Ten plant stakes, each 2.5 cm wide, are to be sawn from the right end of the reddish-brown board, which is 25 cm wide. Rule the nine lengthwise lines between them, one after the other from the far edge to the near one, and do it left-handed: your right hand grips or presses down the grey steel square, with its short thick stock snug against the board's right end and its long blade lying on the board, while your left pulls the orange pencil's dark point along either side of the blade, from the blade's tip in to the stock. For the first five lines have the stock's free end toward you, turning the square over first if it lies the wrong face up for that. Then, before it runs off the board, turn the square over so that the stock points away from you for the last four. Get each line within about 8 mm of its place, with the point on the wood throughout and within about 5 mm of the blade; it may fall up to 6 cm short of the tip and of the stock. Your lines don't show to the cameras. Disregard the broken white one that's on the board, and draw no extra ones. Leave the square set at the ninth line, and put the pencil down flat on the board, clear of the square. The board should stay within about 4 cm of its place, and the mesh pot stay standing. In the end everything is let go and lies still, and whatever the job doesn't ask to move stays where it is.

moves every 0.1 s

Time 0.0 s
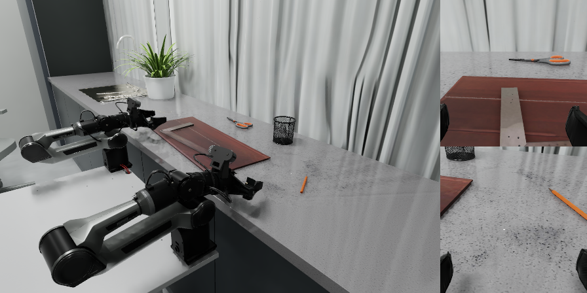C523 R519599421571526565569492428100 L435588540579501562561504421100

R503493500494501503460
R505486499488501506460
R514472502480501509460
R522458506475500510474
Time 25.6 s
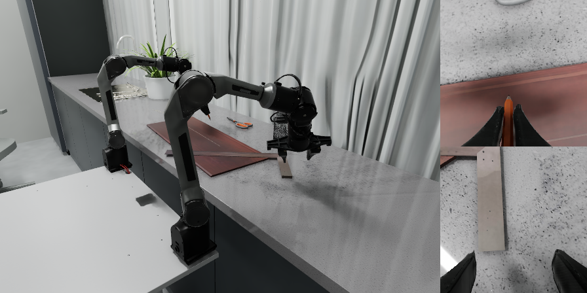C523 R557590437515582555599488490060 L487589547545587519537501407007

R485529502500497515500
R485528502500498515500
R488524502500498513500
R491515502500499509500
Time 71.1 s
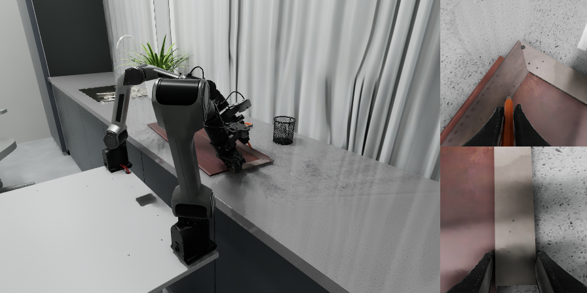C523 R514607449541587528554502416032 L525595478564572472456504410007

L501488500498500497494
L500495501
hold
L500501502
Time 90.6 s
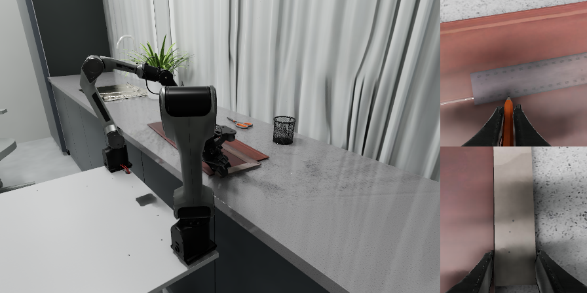C523 R502607442538588527555501416032 L471598537548586519535501406007

R501498503
R501498503
R501499503
R501499502
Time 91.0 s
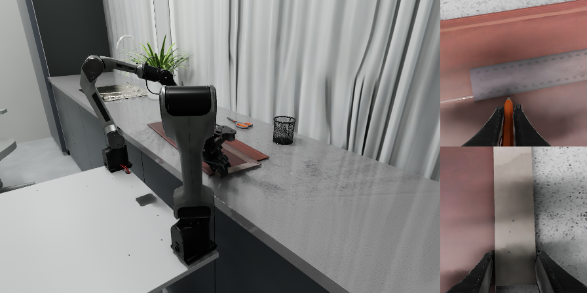C523 R502607442538588526554501416032 L471598537547586519535501406007

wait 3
L500502499
L499504497500501499494
L499506498
L501505499
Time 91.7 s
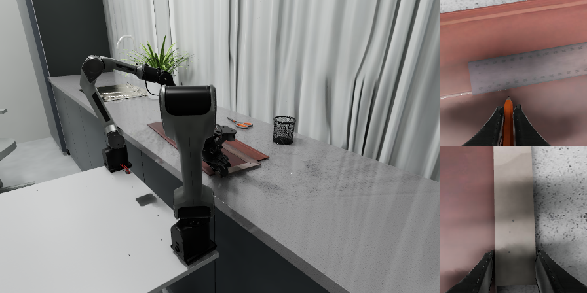C523 R502607443539588526554501416032 L470600537546587518535501406007

L503502499
L502501499
L501501499
L501501499
L501501499
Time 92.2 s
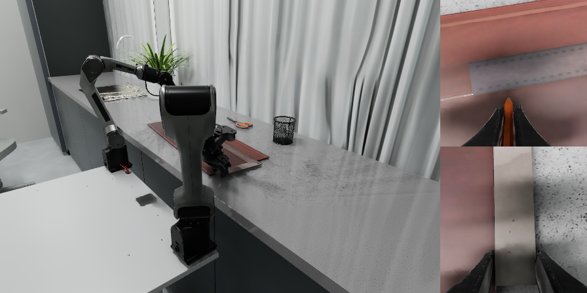C523 R502607443539588526554501416032 L470600537547586519534501406007

L501501499
hold
hold
hold
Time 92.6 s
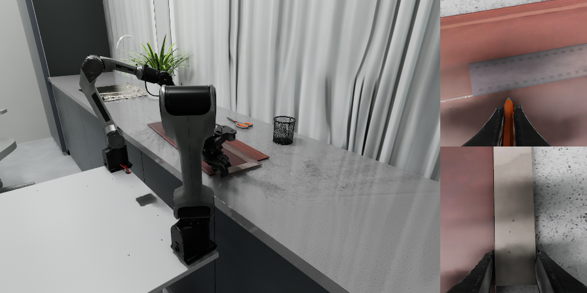C523 R502607443539588526554501416032 L471600537548586519534501406007

L504500499
L507499500
L509499496500502500494
L510500493
L510500489500504500494
L509500488499504500494
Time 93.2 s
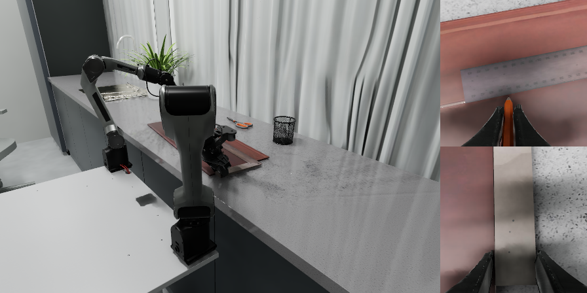C523 R502607443539588526554501416032 L473600536549585518532501405007

L507500491499503500494
L507500490500504500494
L508500488500504500494
L509500486500505500494
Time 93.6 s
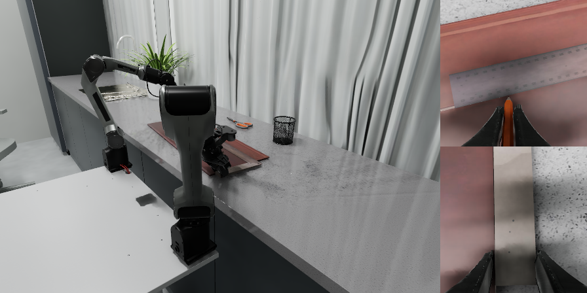C523 R502607443539588526554501416032 L475600533550585516528501404007

L508500486500505499494
L506500490499503500494
L506500490499503500494
L507500489500504500494
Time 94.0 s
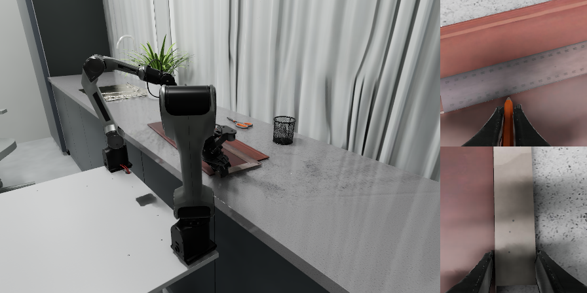C523 R502607443539588526554501416032 L476600531552584515525501403007

L509499486500505499494
L509499485500506499494
L507499489500504500494
L506499489500504500494
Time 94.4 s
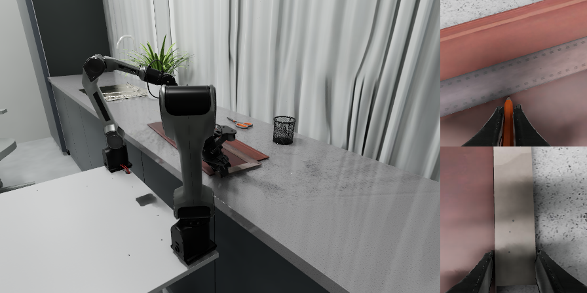C523 R502607443539588526554501416032 L478600528553584513521501402007

L507499488500504499494
L508499486500505499494
L509499486500505499494
L507499490500504500494
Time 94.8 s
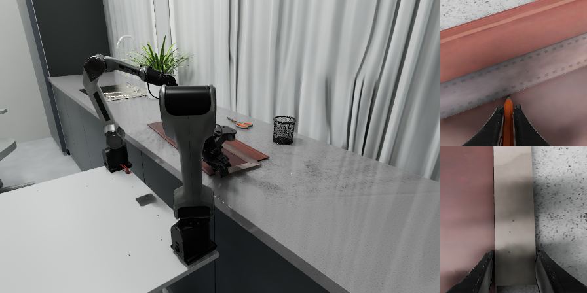C523 R502607443539588526554501416032 L480600525554583511517501402007

L507499490500504500494
L507499488500505499494
L508499486500505499494
L509499485499505499494
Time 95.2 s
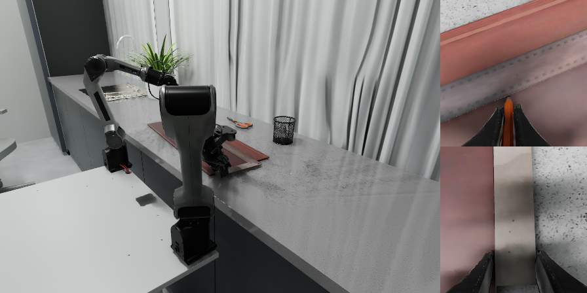C523 R502607443539588526554501416032 L481600522555583509513501401007

L507499489499504500494
L507499488500504500494
L508498487500505499494
L509498485500505499494
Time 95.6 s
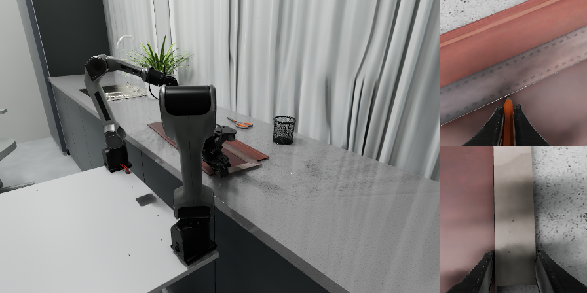C523 R502607443539588526554501416032 L483600519556582507510501400007

L509499486500505499494
L507498488499504499494
L507498488500504499494
L508498487500505499494
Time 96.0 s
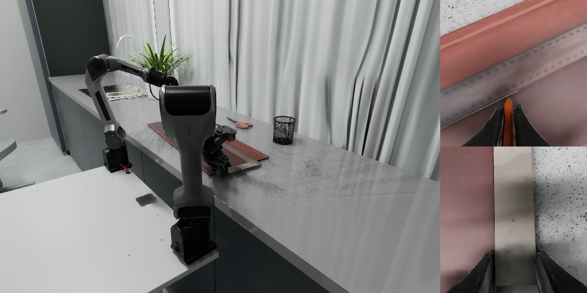C523 R502607443539588526554501416032 L485600517557582505506501400007

L509498485500505499494
L509498485500505499494
L507498488499504499494
L507498488499504499494
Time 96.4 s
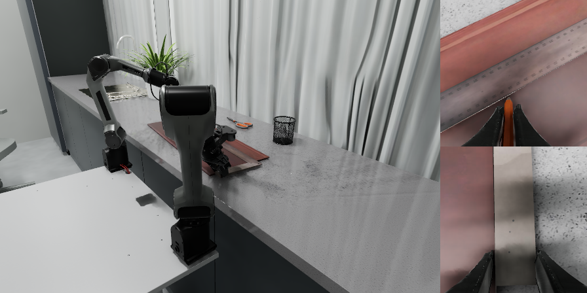C523 R502607443539588526554501416032 L486600514558581503502501400007

L507498487500505499494
L509497485500505499494
L509497484500505499494
L507498488499504499494
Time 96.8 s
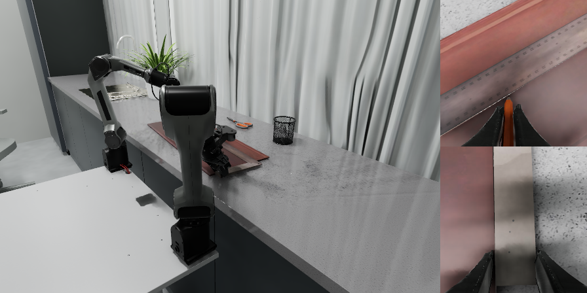C523 R502607443539588526554501416032 L488600511559581500498501400007

L507497488499504499494
L508497487500505499494
L508497485500505499494
L509497484500505498494
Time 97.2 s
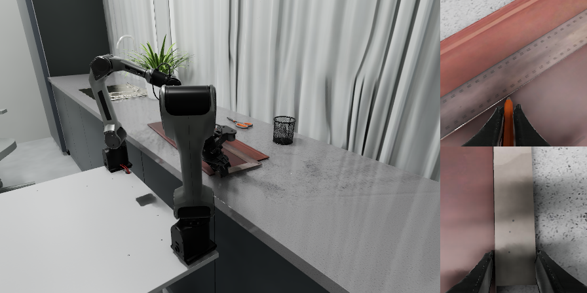C523 R502607443539588526554501416032 L490600508559581498495502400007

L507497487499504499494
L507497487499504499494
L507497486499505499494
L508497485500505498494
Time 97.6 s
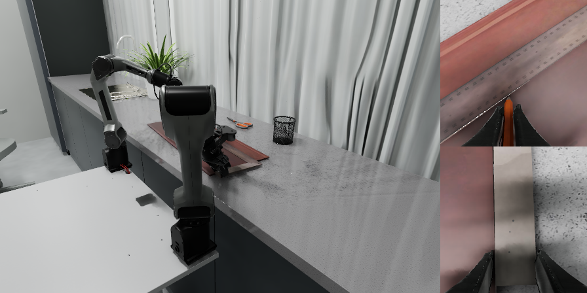C523 R502607443539588526554501416032 L492600506560580496491501400007

L509496484500506498494
L507496487499504498494
L507496487499504499494
L507496485499504499494
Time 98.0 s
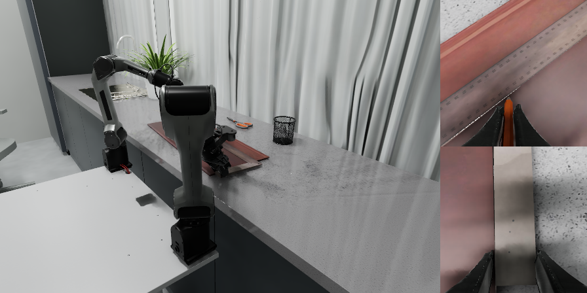C523 R502607443539588526554501416032 L493600503560579493487501401007

L509496484499505498494
L509496483499505498494
L507496487500504498494
L507496486499504498494
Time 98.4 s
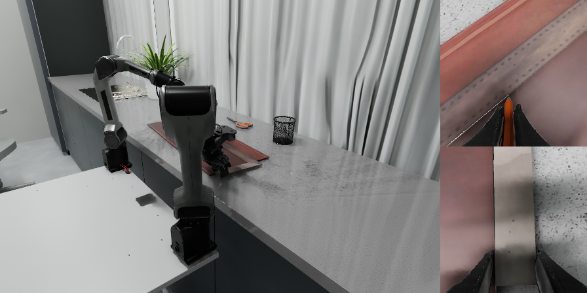C523 R502607443539588526554501416032 L495600500561579491484502401007

L507495486499505498494
L508495484499505498494
L509495483499505498494
L507495486499504498494
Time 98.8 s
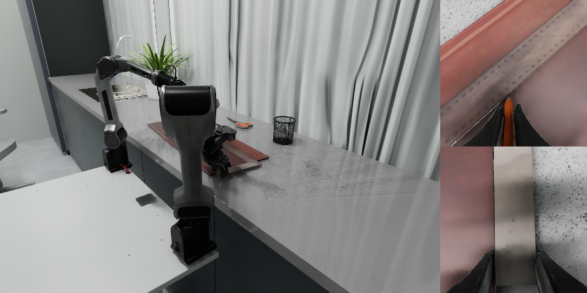C523 R502607443539588526554501416032 L497600497561578488480501402007

L507495486499504498494
L507495485499504498494
L508494484499505498494
L509494483499505498494
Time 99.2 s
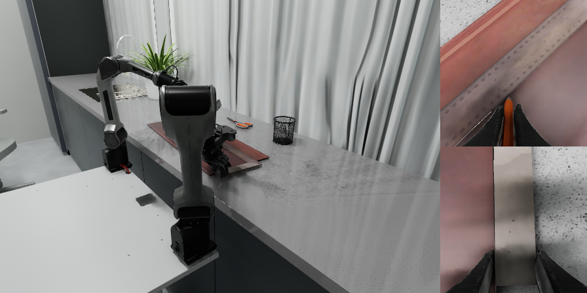C523 R502607443539588526554501416032 L499600494561578486476502403007

L507494486499504498494
L506494486499504498494
L507494485499505498494
L508494483499505498494
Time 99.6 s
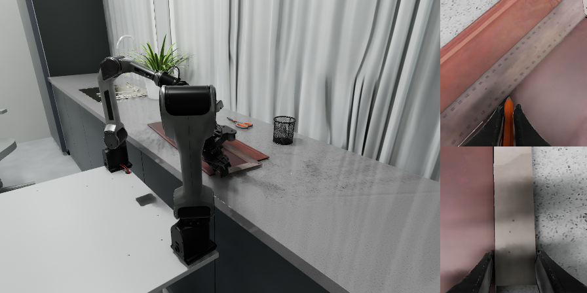C523 R502607443539588526554501416032 L501600492561577484473502404007

L509494483499505498494
L506494486499504498494
L506493486499504498494
L507493485499504498494
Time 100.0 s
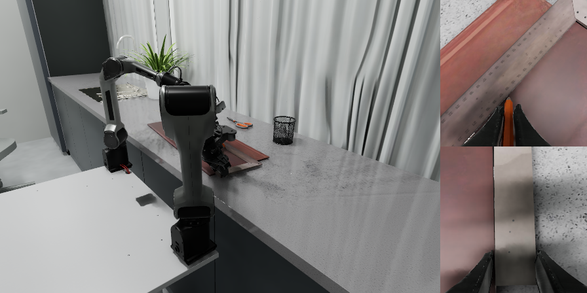C523 R502607443539588526554501416032 L502600489561577482469502405007

L508493483499505498494
L508493483499505497494
L506493486499504498494
L506493486499504498494
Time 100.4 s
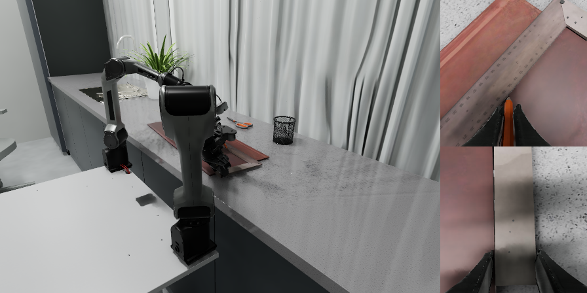C523 R502607443539588526554501416032 L504600486561576479466502406007

L506492485498504498494
L507492483498505497494
L508492482498505497494
L506492485499504497494
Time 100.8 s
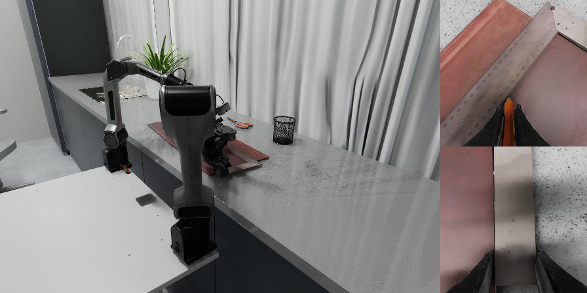C523 R503607443539588526554501416032 L506600483561575477462502407007

L506492485499504498494
L506492485499504498494
L507491483498505498494
L507491483498505497494
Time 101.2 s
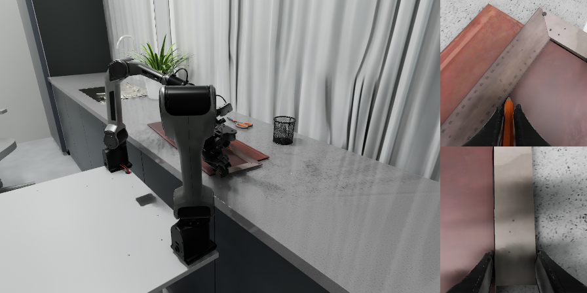C523 R503607443539588526554502416032 L508600480561575474459502409007

L505491486498504498494
L505491486499504498494
L506491484499505498494
L506490483498505497494
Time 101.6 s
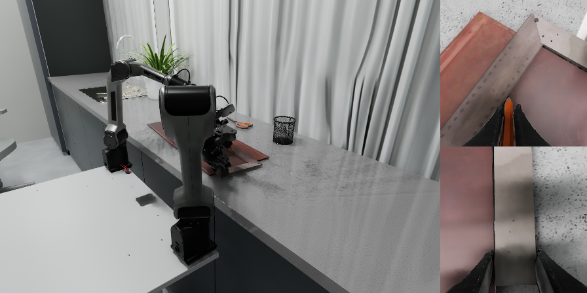C523 R503607443539588526553502415032 L510600478561574472456502410007

L506490483498505497494
L504490486498504498494
L505490485498504498494
L505490484498504498494
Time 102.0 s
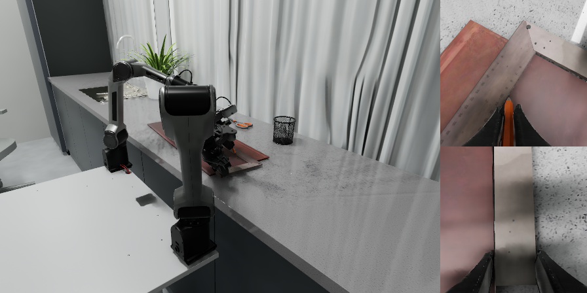C523 R503607443539588526553502415032 L512600475560574469453502412007

L504489485498504498494
L504486488498503497494
L504482490498502496494
L505479491498502495494
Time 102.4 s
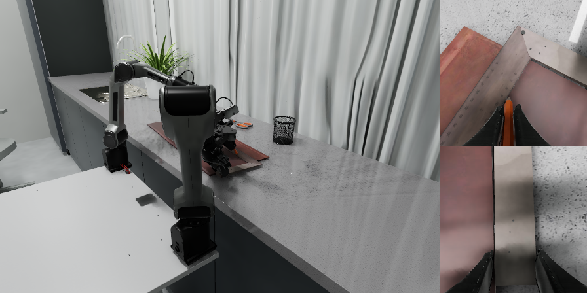C523 R503607443539588526553502415032 L513600473560573468451502413007

L505477492498502495494
L504478493498501495494
L503478494498501495494
L503478494498501495494
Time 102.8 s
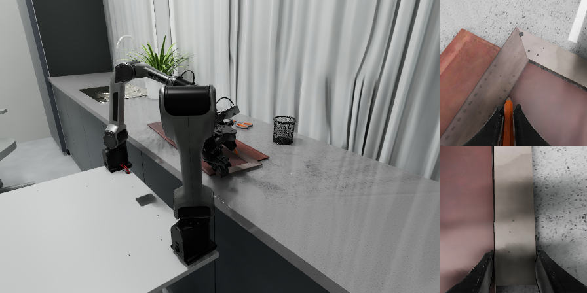C523 R503607443539588526553502415032 L513600473560573468450502413007

L503478494498501495494
L503478494498500495494
L503478494498500495494
L502481496498500496494
L501485498498500497494
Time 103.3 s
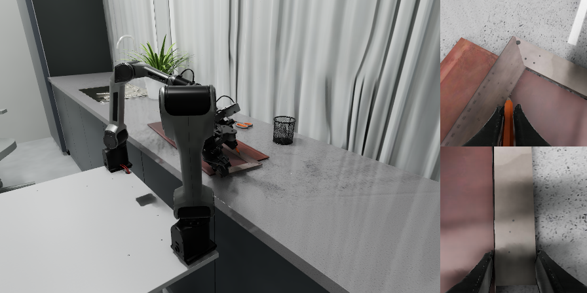C523 R503607443539588526553502415032 L514598471561572467450503414007

L500489499
L499493500
L499497500
hold
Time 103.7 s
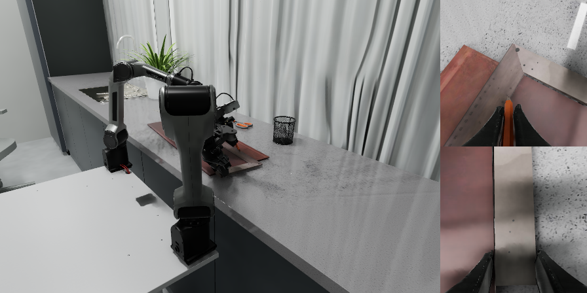C523 R503607443539588526553502415032 L514595471563570466450503414007

hold
hold
R501498499501500500490 L489501515500494502494
R502497498502500500490 L477502529500489504494
R502497498 L461503551500480507494
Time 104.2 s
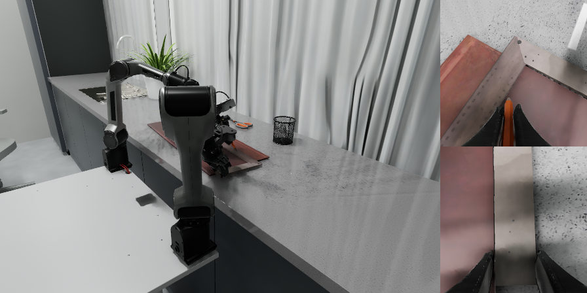C523 R502607442539588527555502416032 L509594475563571469455501411007

R502498498 L452505566501475509494
R497498496 L446507574501471510494
R492498493501502501490 L443508575502471511494
R488498491501503502490 L442510576502471511494
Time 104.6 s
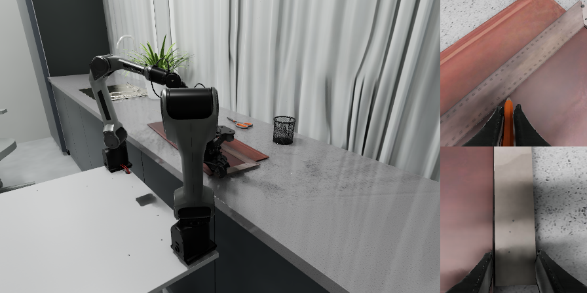C523 R501607441538588527556502417032 L491592498564576489485498401007

R487498489500503502490 L441511576502471512494
R492498492500503502490 L443514575502471512494
R497499495500503501490 L444517573501471513494
R501501497500503500490 L454524565501474512494
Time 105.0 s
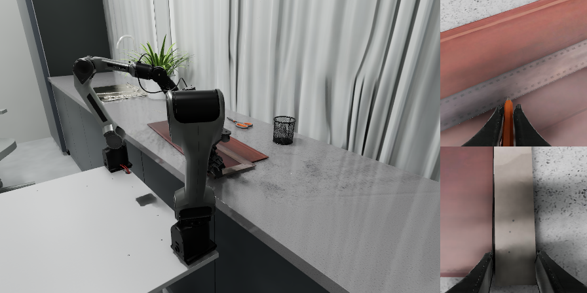C523 R497606439536589527556502417032 L473591522558581509518499402007

R501503497499503500490 L463530557500478511494
R502503497499503500490 L478527537500486509494
R502503497499503500490 L488521520500493507494
R502503497499503499490 L496516508501498506494
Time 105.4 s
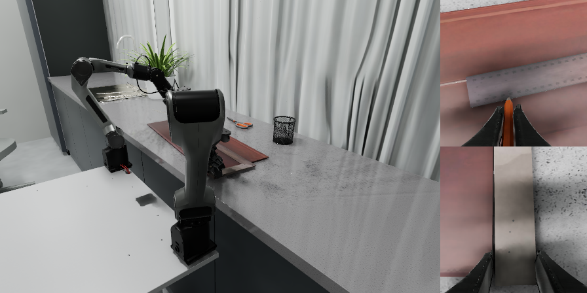C523 R497606439536589527556503417032 L466595533552584517533499406007

R502503497499503499490 L497514506501500505494
R502502498499503500490 L498514505501500505494
R501502499499503500490 L498515505501500505494
R500502501 L499513504500500505494
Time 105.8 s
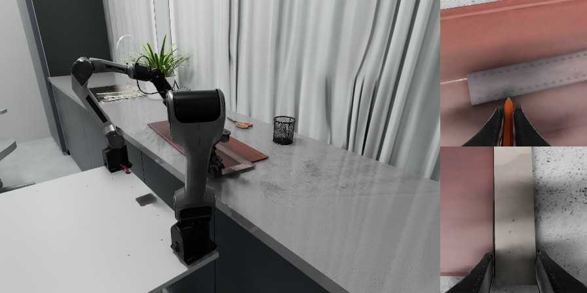C523 R497606439537589527555503417032 L466596534550585518533500406007

R499502502 L499510504500500503494
R499502502 L500505502
L500502501
hold
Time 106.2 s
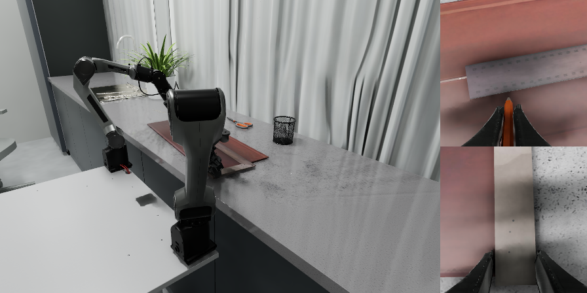C523 R497606440537589527554503416032 L466598534549585518533501406007

hold
hold
hold
R501500501499500499490 L500502500
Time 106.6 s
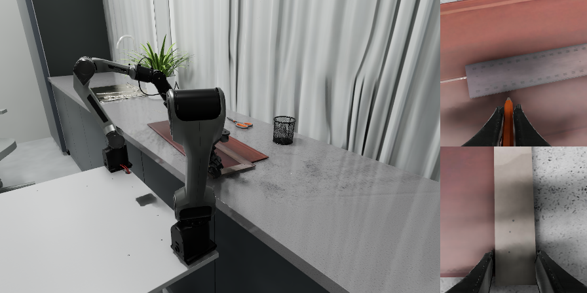C523 R497606440537589527554503416032 L466598534549585517532501405007

R501500501498500498490 L501504500
L501506500
L501506500
L501504500
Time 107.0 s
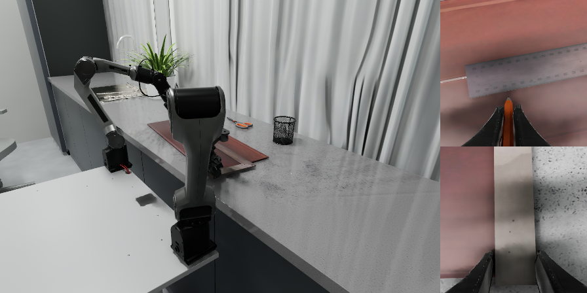C523 R497606440538589526554502416032 L466600534549585518533501405007

hold
hold
hold
L499502500
L499503500
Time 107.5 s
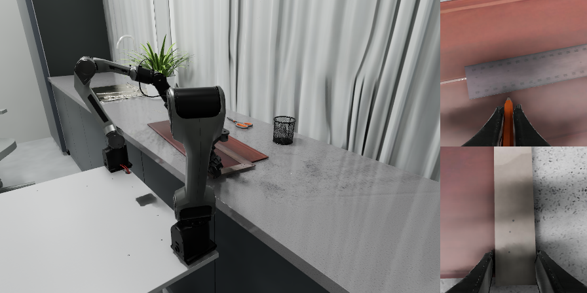C523 R497606440538589526554502416032 L466600534549585518532501405007

L499503499
L499503499
L499503499
L499503499
L499502499
L499502499
L499502500
L499502500
L501499500
L504495500500499499494
L505493501
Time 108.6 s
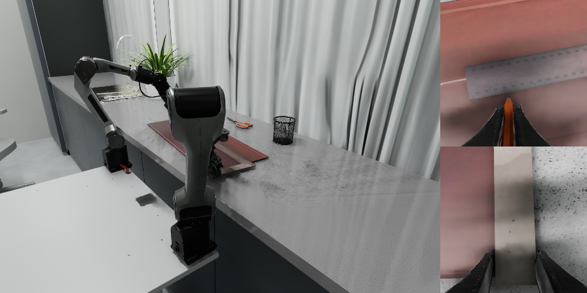C523 R497606440538589526554501416032 L466600535550585518533501406007

L507493498500500499494
L508494494501502499494
L508495491501504498494
L509495489500505498494
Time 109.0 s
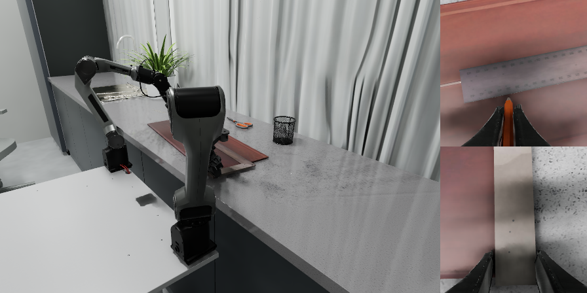C523 R497606440538589526554501416032 L468600533550585517531501405007

L508495492500504498494
L508495491500504498494
L509494488500505498494
L510494486500505498494
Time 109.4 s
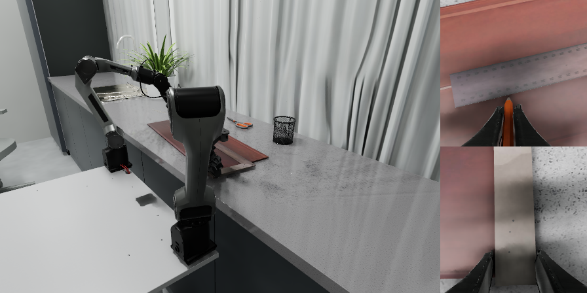C523 R497606440538589526554501416032 L469600531551585516528501404007

L510494486500505497494
L509494490500504497494
L509494490500504497494
L509494489500504497494
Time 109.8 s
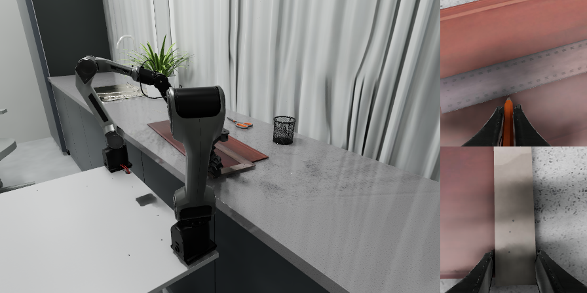C523 R497606440538589526554501416032 L471600528552584514524501403007

L510494487500505497494
L510494487500505497494
L508494490500504498494
L508494490500504498494
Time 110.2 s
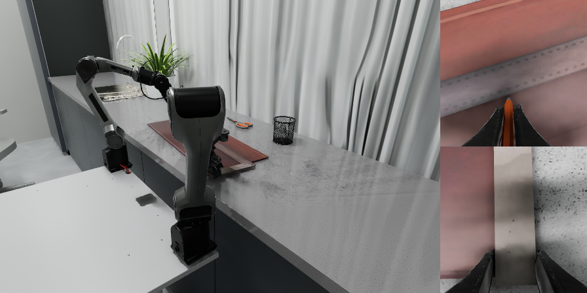C523 R497606440538589526554501416032 L472600525554584512520501402007

L509494489500505497494
L510494487500506497494
L511494486500506497494
L509494489500504498494
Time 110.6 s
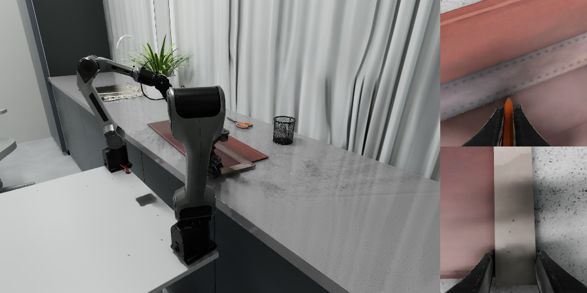C523 R497606440538589526554501416032 L474600523555583510516501401007

L509493488500504498494
L509493487500505497494
L510493486500505497494
L510493486500505497494
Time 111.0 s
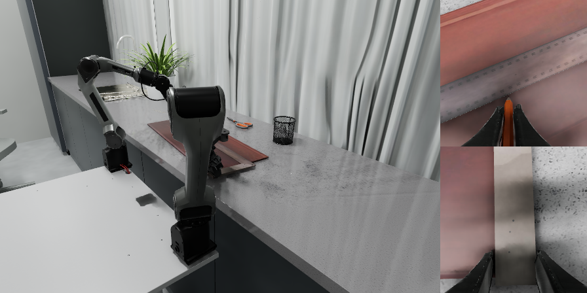C523 R497606440538589526554501416032 L476600520556583508511501401007

L509493490500504497494
L509493489500504497494
L510493488500505497494
L511493486500505497494
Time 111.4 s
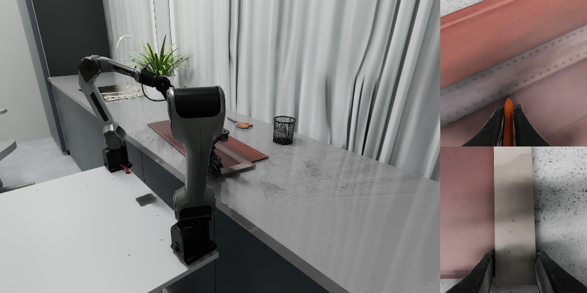C523 R497606440538589526554501416032 L478600517557582506508502400007

L511492485500506497494
L509492488499504497494
L508493488499504497494
L509492487499505497494
